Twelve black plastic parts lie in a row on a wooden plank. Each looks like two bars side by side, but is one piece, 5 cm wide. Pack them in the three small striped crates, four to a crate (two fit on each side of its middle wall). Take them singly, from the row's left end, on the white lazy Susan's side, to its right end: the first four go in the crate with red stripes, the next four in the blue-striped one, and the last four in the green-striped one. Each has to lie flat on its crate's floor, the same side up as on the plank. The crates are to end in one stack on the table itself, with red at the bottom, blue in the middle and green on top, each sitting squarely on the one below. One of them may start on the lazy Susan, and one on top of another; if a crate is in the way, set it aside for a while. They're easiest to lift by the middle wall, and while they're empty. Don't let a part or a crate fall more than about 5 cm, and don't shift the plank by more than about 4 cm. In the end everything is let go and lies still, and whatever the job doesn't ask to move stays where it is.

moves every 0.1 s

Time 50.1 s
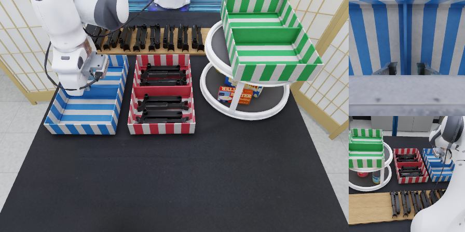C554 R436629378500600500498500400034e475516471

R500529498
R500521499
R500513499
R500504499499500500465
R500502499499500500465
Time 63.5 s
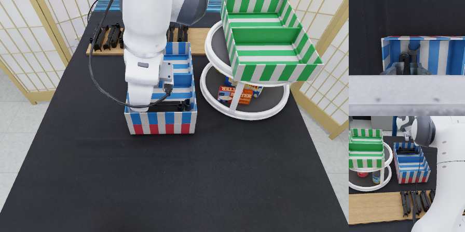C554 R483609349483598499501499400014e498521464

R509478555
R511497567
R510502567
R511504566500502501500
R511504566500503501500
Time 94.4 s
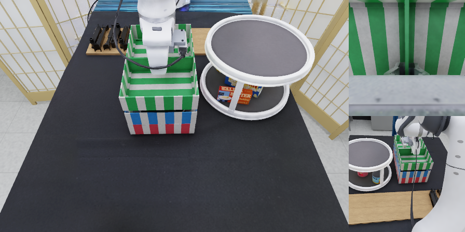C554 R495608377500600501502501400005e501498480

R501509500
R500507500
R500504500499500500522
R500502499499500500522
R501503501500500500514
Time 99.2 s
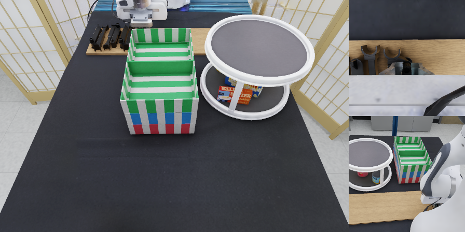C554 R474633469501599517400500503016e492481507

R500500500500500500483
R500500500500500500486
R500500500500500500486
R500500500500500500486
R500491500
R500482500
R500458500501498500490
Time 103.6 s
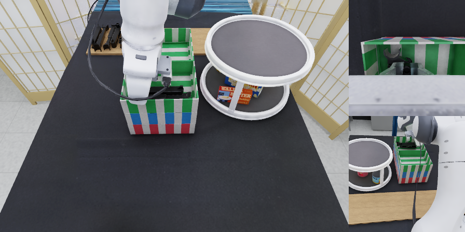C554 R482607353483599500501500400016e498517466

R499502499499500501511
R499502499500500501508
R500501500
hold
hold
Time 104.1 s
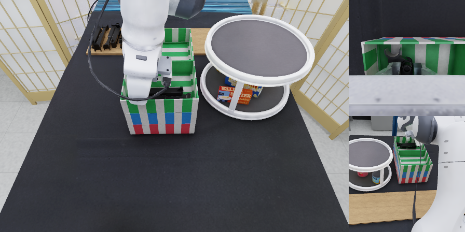C554 R482607353483599500501500400025e498517466

hold
hold
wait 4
R500492500
R500484500
R497469509
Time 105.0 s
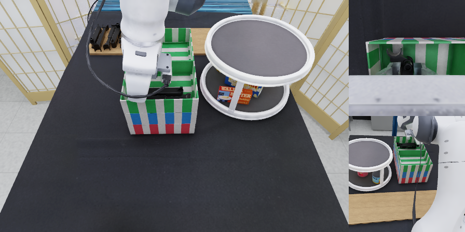C554 R482603353482598500501500400025e498514468

R495460518
R489470540500500499492
R484485556500500499492
R482501566
R482502565
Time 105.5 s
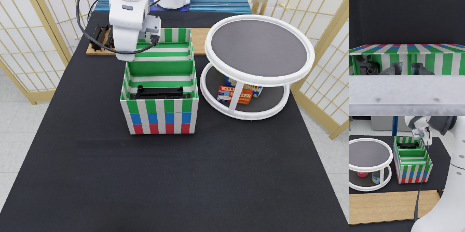C554 R474593377483598501500501400018e497495485

R484503565
R484504565499501500500
R485505566499513500500
R486505566499525500500
R487509564500533500500
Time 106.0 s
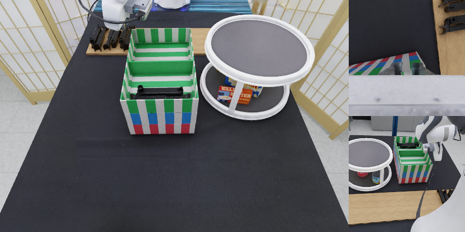C554 R466595411483598505474501404018e496482505

R488513564499538500500
R489519562499540500500
R489521561499540500500
R487524559500540500500
R486525559500540500500
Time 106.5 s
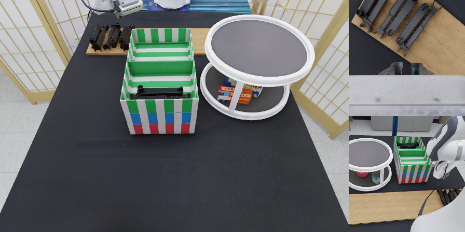C554 R459606443491598516414500450018e495478517

R487526558499540500500
R488526558499540500500
R489531550499529500500
R490535542499520500500
R495531522499510500500
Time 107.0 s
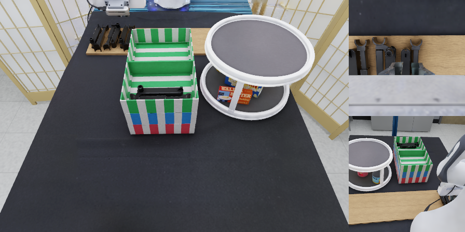C554 R453621469501598518400500503018e491478518

R499523508
R501509498
R501503500
hold
hold
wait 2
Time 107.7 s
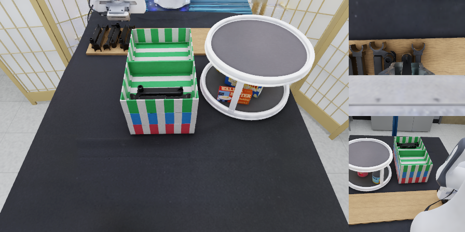C554 R453626469501598518400500504018e489480513

hold
hold
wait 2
R500504502
R500509504
R500515503
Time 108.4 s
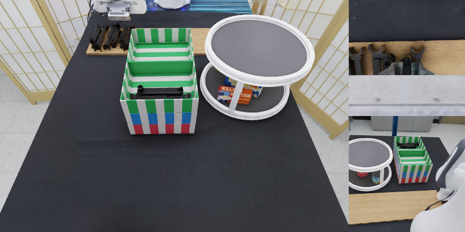C554 R453628471501598517400500504018e488480512

R500519500
R500515498
R499511499
R499505499500501500482
R499503500500501500482
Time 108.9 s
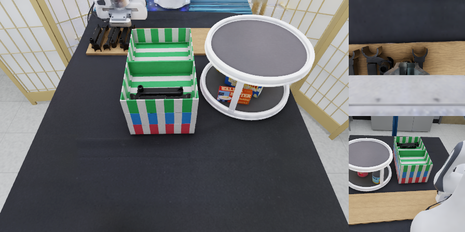C554 R453633471501598517400500504004e486483505

R499501499500500500495
hold
hold
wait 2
R500493499
R500485499
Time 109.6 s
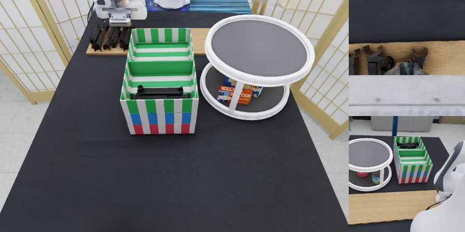C554 R453632470501599517400500504003e487482508

R500462499
R501446500
R503435495
R505436490
R508442475
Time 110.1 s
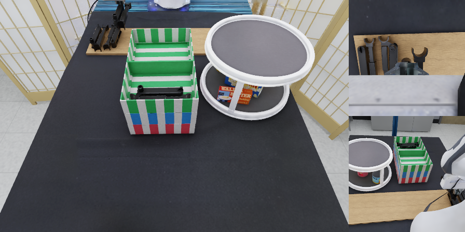C554 R453603466501599516400500504003e496475533

R510448464
R513464450501497500497
R513476444501494500497
R514489439501481500497
R515493438502469500497
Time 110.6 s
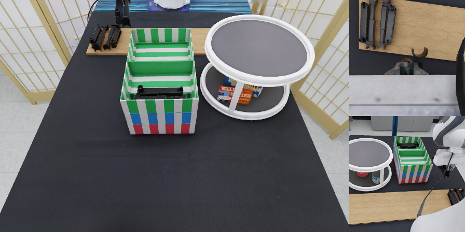C554 R460589437497599516402500482003e497476525

R517497438501464500497
R517499439501461500497
R517501440501460500497
R518501439500460501497
R518500438500461501497
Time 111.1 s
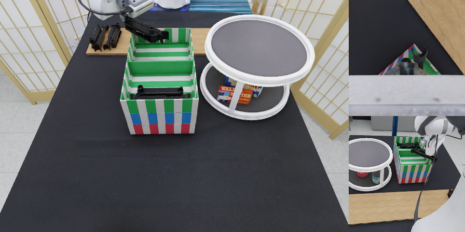C554 R471589404486599510441500420003e498483503

R517500438500461501497
R516499438501462500497
R516499438501463500497
R515499442501474501497
R513498446500485501497
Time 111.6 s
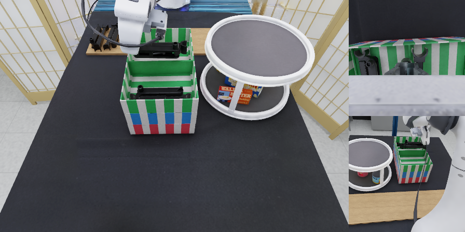C554 R480590373483599500498499400003e498494484

R508499462501494501497
R505499476
R501499492
R501497498
R499497502
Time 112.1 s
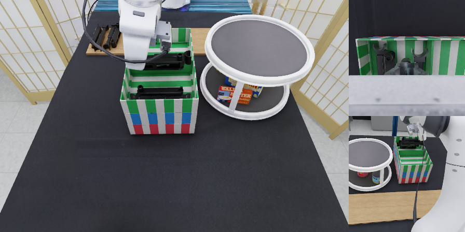C554 R482591363483599500501500400003e498502477

R499497502
R499498502
R500498502
R500498501
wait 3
R500510500
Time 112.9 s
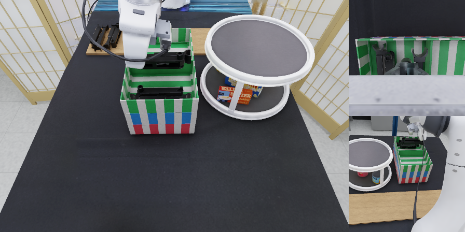C554 R482590364483598500501501400003e498502477

R500520500
R499536499
R499543498
R500533498
R500519498
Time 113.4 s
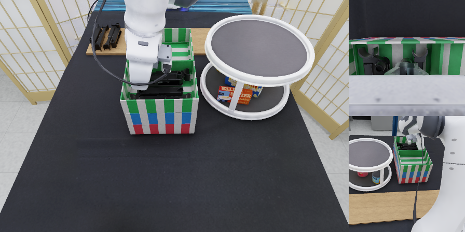C554 R482607364482598501501501400003e498507472

R500504499499500500514
R500501499499500500512
R500501500499500500508
hold
hold
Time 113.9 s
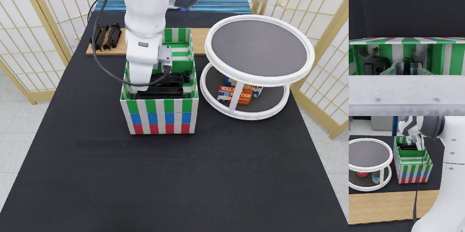C554 R482608364482598500501500400014e498507472

hold
hold
R500492500
R500483500
R496468509
R494461519
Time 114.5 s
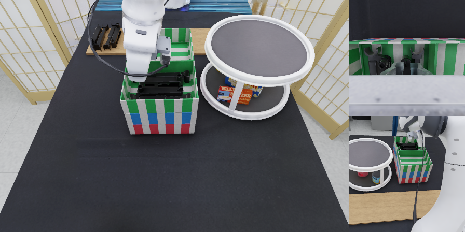C554 R481599366482598499501499400014e498502477

R485473541501499499517
R479489556501499499517
R475505565500500499509
R476506563
R479507563499511500500
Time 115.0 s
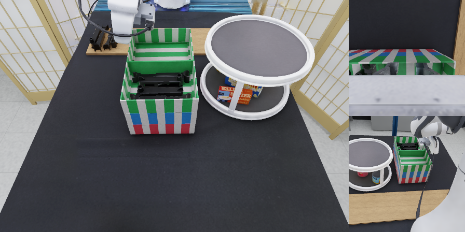C554 R470595395483598501497500400031e496486496

R479508564499522500500
R481510564500532500500
R482511564500539500500
R483515562500541500500
R484518561499541500500
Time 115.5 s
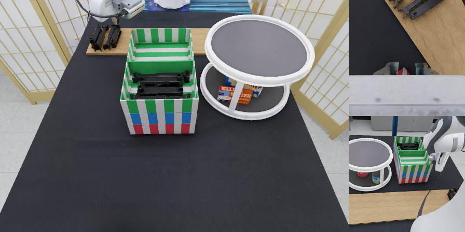C554 R459601429487598512435500424031e495479512

R483524559499541500500
R481527557499540500500
R479530554500540500500
R479531552500541500500
R479531548499531500500
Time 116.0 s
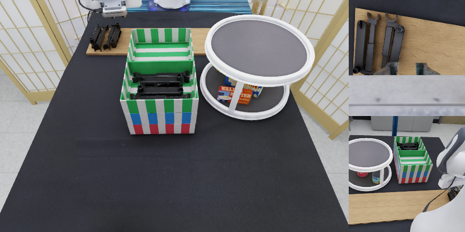C554 R450615457497598518401500485031e491478516

R479531544499521500500
R486523530499511500500
R491516516500504500500
R497506503
R498502501
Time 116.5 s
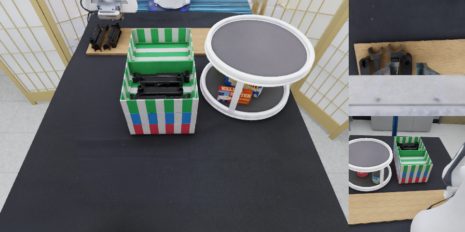C554 R444625471501598518400500506031e486481512

hold
hold
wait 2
R500505502
R501509504
R501516503
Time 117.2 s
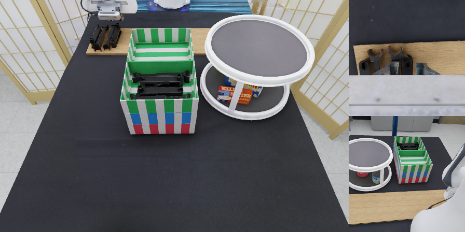C554 R444627472501598518400500506031e486481510

R500518500
R500516498
R499511498
R500505499499499500468
R500503500499499500468
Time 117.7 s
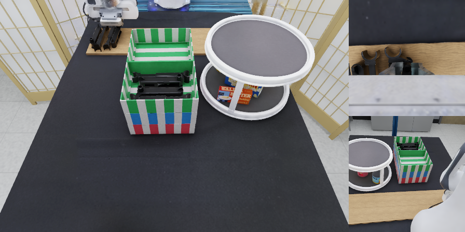C554 R444633471501598517400500505016e483484505

R500502500500500500483
R500501500500500500486
R500501500500500500486
R500501500500500500486
R500492500
R500483500
R500459499
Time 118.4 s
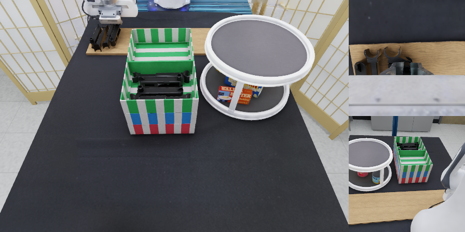C554 R444628471501599517400500505015e485482510

R501442499
R504431491
R505433485
R508445467501491500490
R510454454501482500490
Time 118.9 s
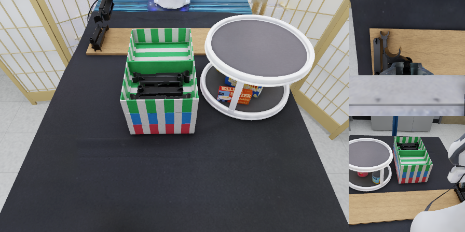C554 R446596461499599516400500495015e496475533

R516470442501470500490
R518479439501461500490
R526490440501459500490
R531495443501458500490
R535498444500458500490
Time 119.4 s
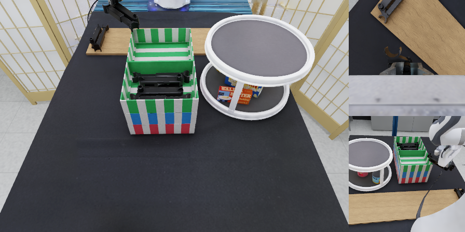C554 R460588429488599512431501428015e497477520

R534500443499458501490
R532502442500458501490
R532501440500459500490
R529500442500468500490
R527499446500477500490
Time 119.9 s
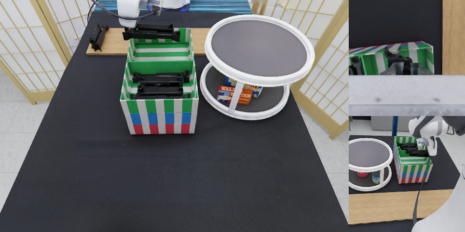C554 R477590399483598501494500400015e499482503

R518500463500488500490
R511500476500496500490
R501499492
R501498498
R500498501
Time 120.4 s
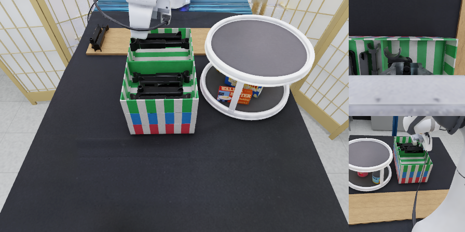C554 R481590390483599499502500400015e500486496

R500498501
R500498501
R500498501
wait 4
R500510500
R500520500
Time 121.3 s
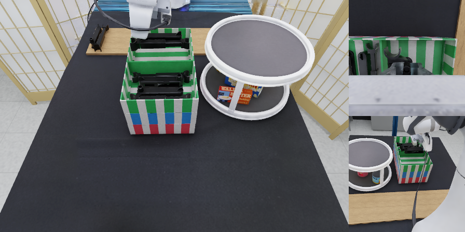C554 R482592391483598500502500400015e500486495

R500536498
R499544498
R499534498
R499519498
R500503498500500500514
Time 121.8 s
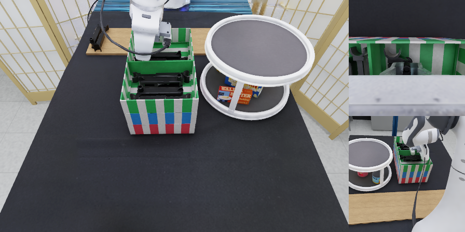C554 R482607390483598500502500400016e500491488

R500501499500500500512
R500502499500500500508
hold
hold
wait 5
R500491500
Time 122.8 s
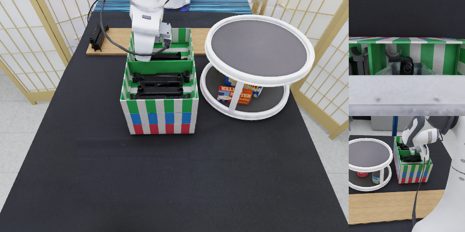C554 R482607390483598499502500400026e500491489

R500483500
R494470510
R488465520
R475477539501501500492
R468492552500501500492
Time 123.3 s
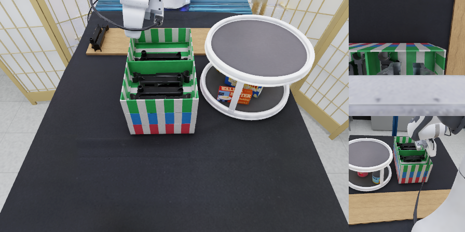C554 R474595400482598500501501400020e498484500

R463506559500512500500
R463506558499523499500
R465508555500533500500
R466512555500539500500
R467523553500541500500
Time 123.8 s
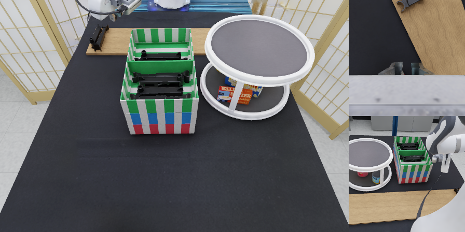C554 R457599427485598508454500411018e495479513

R467529549500542500500
R466533546499542500500
R464532544499541500500
R462529544499540500500
R461528544500540499500
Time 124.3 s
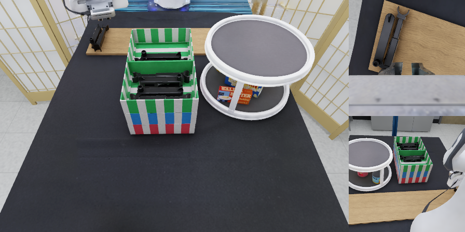C554 R436616455496598517402500479018e488481510

R463526540500530499500
R464524537500519500500
R476517526499509500500
R485510516
R496503505
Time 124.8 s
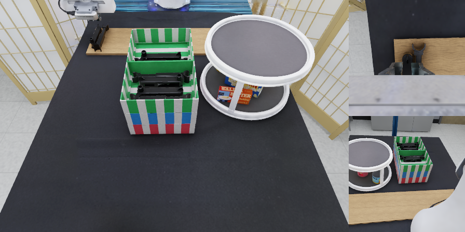C554 R422625470501598517400500504018e480485505

hold
hold
hold
R500505502
R500510504
R500516503
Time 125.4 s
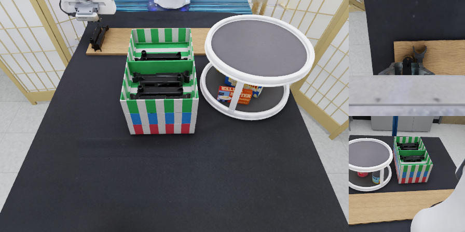C554 R422628471501598517400500504018e479486503

R500517500
R500514499
R499510499
R499504500500500500482
R500502500500500500482
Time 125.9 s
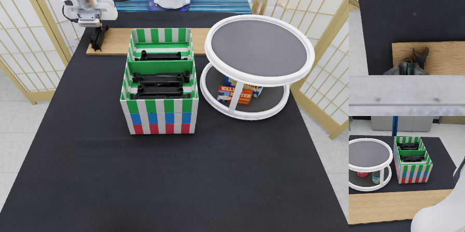C554 R422633471501598517400500504004e477489499

R500500500500500500495
hold
hold
hold
R500492500
R500484500
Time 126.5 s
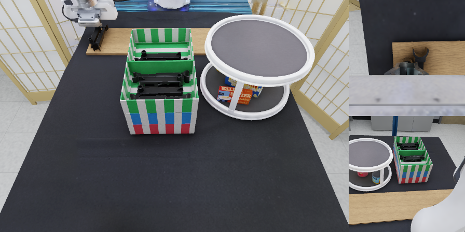C554 R422632471500599517400500504004e478488501

R503462498500497500497
R505448496501494500497
R518448482501483500497
R527459470501473500497
R538473459501466500497
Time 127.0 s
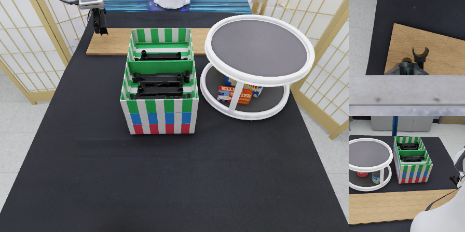C554 R430610460495599516404500471004e488479517

R540477458501462500497
R541475461500461500497
R544473463500461500497
R546471467500462500497
R547471469501462500497
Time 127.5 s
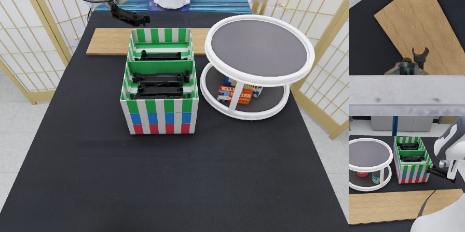C554 R454596439485599508450500414004e495477523

R544477464501462500497
R541482457501462500497
R537491450500472500497
R535496447500481500497
R529500447501491500497
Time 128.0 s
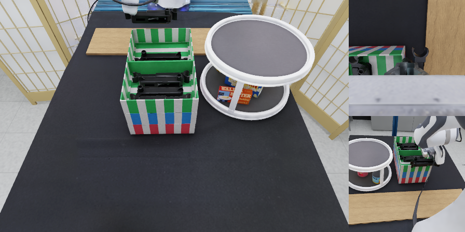C554 R475590415482598499501499400004e499478516

R526501449
R516500464
R511500477
R503500494
R501499498
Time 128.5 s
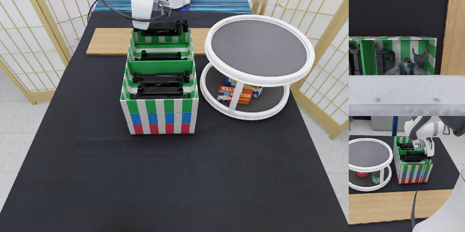C554 R482591401483598500501500400004e501482503

hold
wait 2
R499509501
R499519500
R499536499
R498544499
